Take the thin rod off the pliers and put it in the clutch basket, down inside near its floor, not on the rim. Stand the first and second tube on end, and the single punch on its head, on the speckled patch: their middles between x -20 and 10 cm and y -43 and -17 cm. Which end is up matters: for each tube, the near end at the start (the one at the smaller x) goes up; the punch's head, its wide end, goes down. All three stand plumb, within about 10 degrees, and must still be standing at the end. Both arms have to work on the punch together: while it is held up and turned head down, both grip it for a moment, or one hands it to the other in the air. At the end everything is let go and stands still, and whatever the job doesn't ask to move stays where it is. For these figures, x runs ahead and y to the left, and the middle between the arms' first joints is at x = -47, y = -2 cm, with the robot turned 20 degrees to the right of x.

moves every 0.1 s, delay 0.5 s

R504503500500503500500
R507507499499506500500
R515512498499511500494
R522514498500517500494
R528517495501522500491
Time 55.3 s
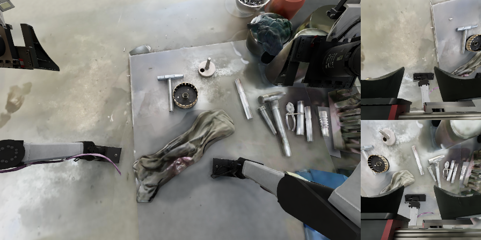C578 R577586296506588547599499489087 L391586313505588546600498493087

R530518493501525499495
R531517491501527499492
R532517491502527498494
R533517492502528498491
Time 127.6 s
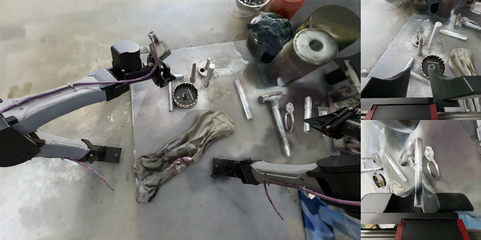C578 R625632278484577562572552454020 L488623328577542547554496416051

R475462524503511513490
R474464524502510513490
R469465525500509515490
R474466523502507511490
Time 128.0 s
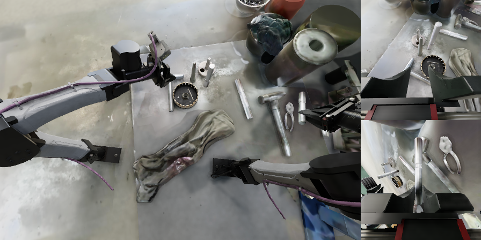C578 R614625284475576560553562443020 L488623328577542547554496416051

R472468525501508512490
R469470527499508514490
R472471524500507512490
R470473525498507513490
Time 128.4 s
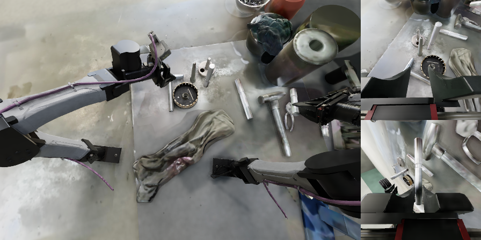C578 R605621290467575558535566434020 L488623328577542547554496416051

R468475527496507515490
R472476524497506513490
R471479526495506514490
R468484528493507516490
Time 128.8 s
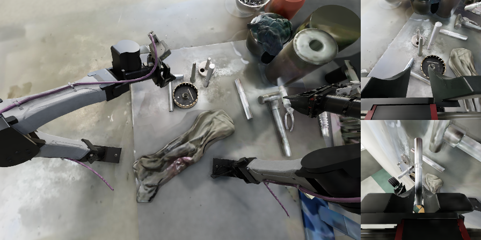C578 R596619296459574554523565428020 L488623328577542547554496416051

R473485525494506514490
R471486526492506515490
R469486529491507515490
R474486525493506513490
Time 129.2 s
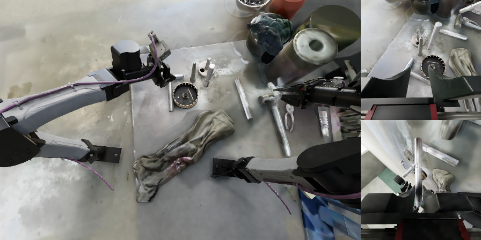C578 R587617302453573549513561422020 L488623328577542547554496416051

R472487526491507514490
R471489530490508514490
R476488526492507512490
R473491527491507512490
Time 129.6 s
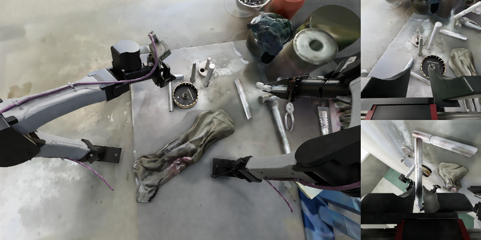C578 R578618308445572542502552414020 L488623328577542547554496416051

R472492530489508512490
R477491526492507510490
R474494527490508511490
R473496529488509511490
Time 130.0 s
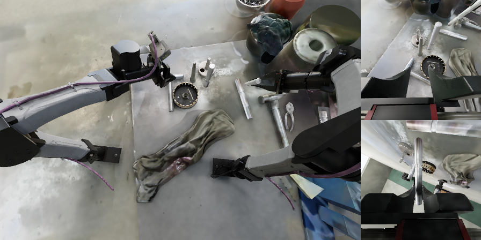C578 R569621315438571533494538408020 L488623328577542547554496416051

R478493526491508510490
R478496524490508509490
R481497524492507508490
R481498524493507507490
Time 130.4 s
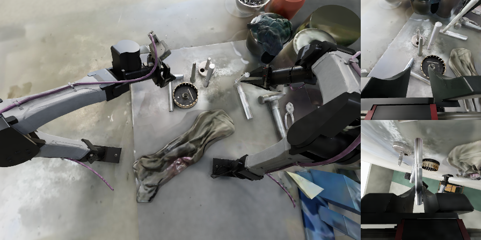C578 R561624320433570525487523404020 L488623328577542547554496416051

R483496520495506507490
R489494515498505506490
R493493513501504505490
R495494511502503505490
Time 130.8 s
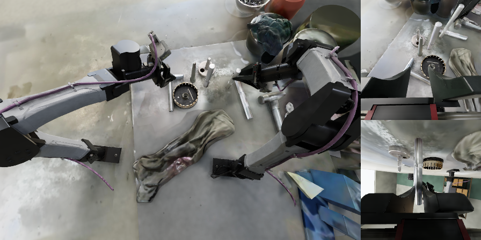C578 R555629326430569519481508402020 L488623328577542547554496416051

R494496508502502505490
R494498506501501504490
R494501504500501504490
R494504503500501503490
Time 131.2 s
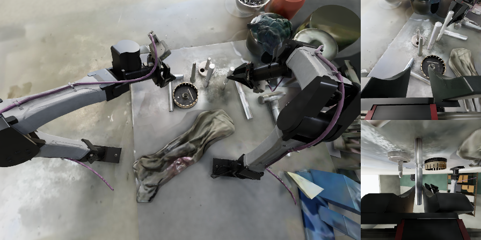C578 R551633329429569516477499403020 L488623328577542547554496416051

R494506502499501503490
R494506501498501502490
R495506500
R495506500
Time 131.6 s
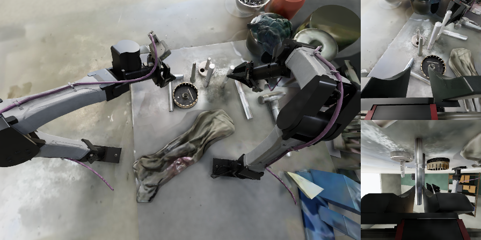C578 R552634331429568518475501403020 L488623328577542547554496416051

R496506499
R496506499
R496506499
R496505499
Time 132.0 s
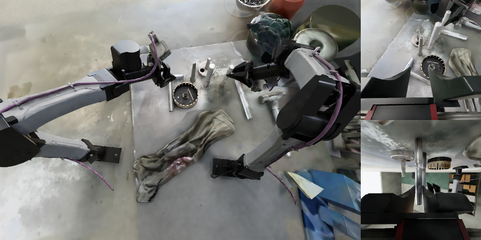C578 R551634332427566520475502403020 L488623328577542547554496416051

R498505498
R499505498
R500505498
R500505498
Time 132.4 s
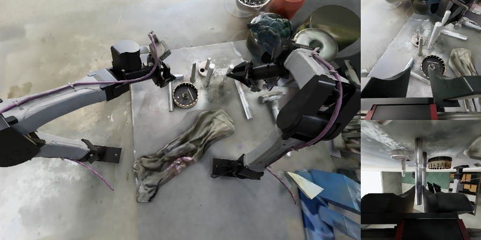C578 R551634332427565521474501403020 L488623328577542547554496416051

R500505498
R500505498
R500504499498500500531
R500504499499500500531
R500503499499500499525
R502492502
R502488504504501500500
R502488504504500500500
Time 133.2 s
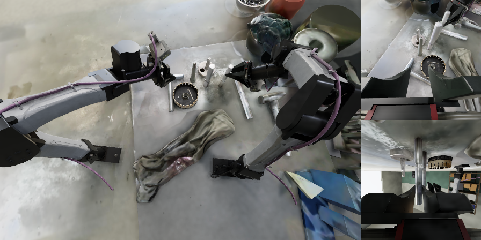C578 R550634332426564520474501403020 L488623328577542547554496416051

R502488504504500500500
R505483503504501500500
R508479503504502500500
R515465500504504500500
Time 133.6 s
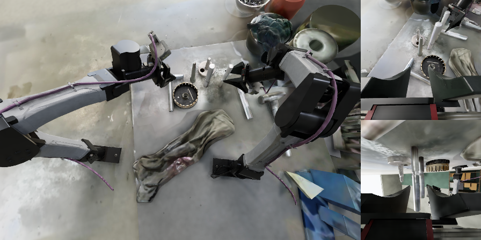C578 R549638331427566516475496403050 L488623328577542547554496416051

R524453499504507500500
R533440498506510500500
R537433497506511499500
R525451499506507499500
R513472502506503499500
R503489501
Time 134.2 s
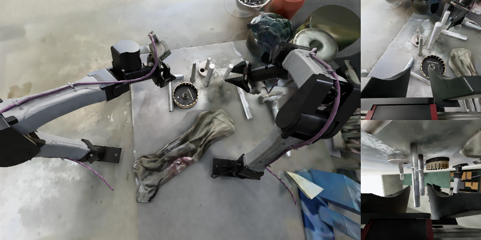C578 R551634330427566517473495404050 L488623328577542547554496416051

R500494499
R500494500
R500494500
R500494501
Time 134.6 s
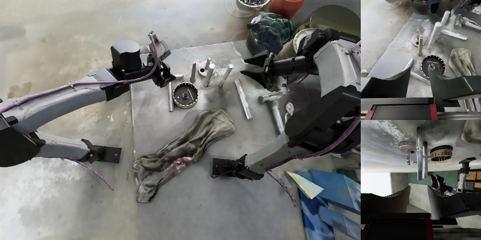C578 R562617329430566527463499407050 L488623328577542547554496416051

R500495501
R500496500
R500497500
R500498500
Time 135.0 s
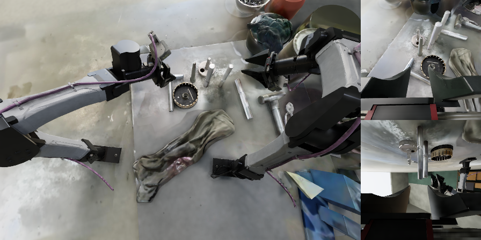C578 R562617329430566527463499407050 L488623328577542547554496416051

hold
hold
hold
hold
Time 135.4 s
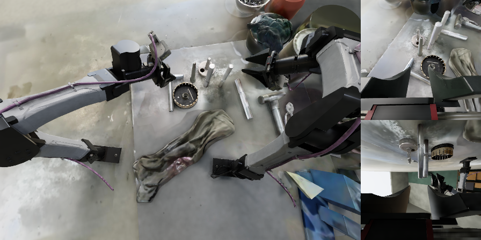C578 R562616330430566528463499407050 L488623328577542547554496416051

hold
hold
hold
hold
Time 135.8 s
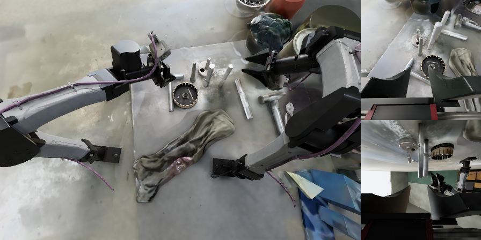C578 R562616330430566528463500407050 L488623328577542547554496416051

hold
hold
hold
hold
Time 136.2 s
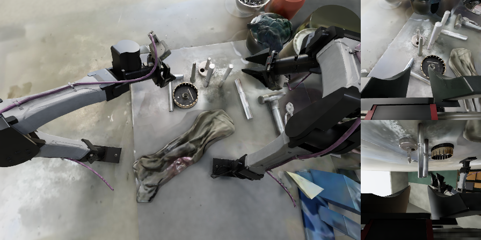C578 R562616330430566528463500407050 L488623328577542547554496416051

hold
hold
hold
hold
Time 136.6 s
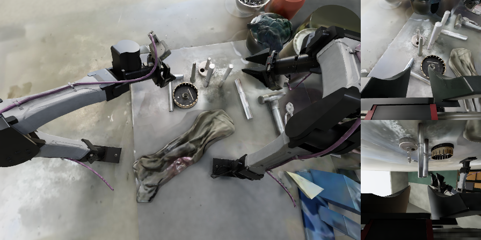C578 R562615330430566528463500407050 L488623328577542547554496416051

done
